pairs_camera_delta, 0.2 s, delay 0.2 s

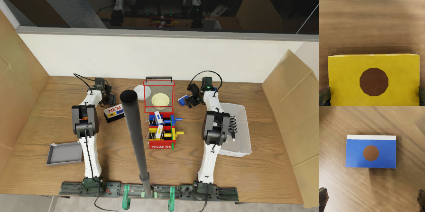R 209 -37 1131, -30 13 95, 82 -47 32, 92. L -340 -29 1184, 2 17 98, 100 8 -3, 76. Camera 1008, 2 -54 -84

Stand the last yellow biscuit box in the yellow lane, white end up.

R: position x=+0 y=+0 z=+0 rotation rx=+0.1 ry=+0.0 rz=+0.0 grip=+1 | L: position x=+0 y=-10 z=-17 rotation rx=+0.0 ry=-0.3 rz=-0.4 grip=-41
